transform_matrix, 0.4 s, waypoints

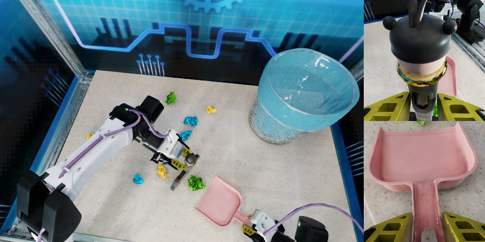R 195 -215 41, 40 62 -68, 84 -55 -1, 25. L 328 9 190, -33 -86 -40, -93 36 0, 23. Camera 174 -8 763, 45 7 -89, 13 -99 -1
right matrix: 0.380 0.836 0.396 0.195 0.563 -0.548 0.619 -0.215 0.734 -0.012 -0.679 0.041; gripper: 0.025
left matrix: -0.142 -0.933 -0.332 0.328 -0.370 0.361 -0.856 0.009 0.918 0.001 -0.396 0.190; gripper: 0.023

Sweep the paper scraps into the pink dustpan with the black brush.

right matrix: 0.398 0.823 0.406 0.194 0.561 -0.568 0.602 -0.217 0.726 -0.012 -0.687 0.041; gripper: 0.000
left matrix: -0.127 -0.944 -0.306 0.309 -0.262 0.329 -0.907 -0.051 0.956 -0.035 -0.290 0.187; gripper: 0.000
